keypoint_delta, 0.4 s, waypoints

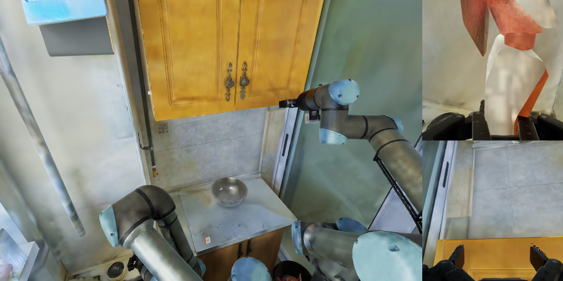R 346 300 864, -16 44 88, -98 0 -18, 88. L -342 930 588, -56 43 71, 80 7 59, 33. Camera 1055, 0 49 87, 100 0 0

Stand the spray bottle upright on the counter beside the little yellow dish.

R500500500496500499504500501 L490507500468498476521502514
